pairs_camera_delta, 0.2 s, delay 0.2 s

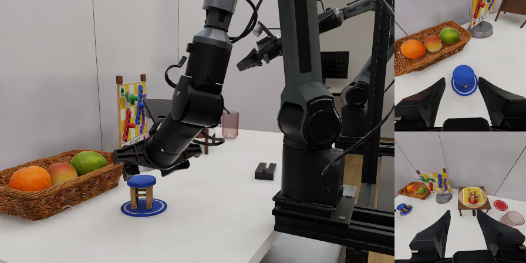R 137 -203 1129, -86 47 17, 13 -12 98, 57. L -98 75 690, -44 51 74, 85 -4 53, 71. Camera 282, 0 -98 -18

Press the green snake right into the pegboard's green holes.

R: position x=-63 y=+3 z=-24 rotation rx=-0.3 ry=-2.3 rz=+3.6 grip=-17 | L: position x=-21 y=-13 z=-13 rotation rx=-7.7 ry=-3.4 rz=+6.5 grip=+1
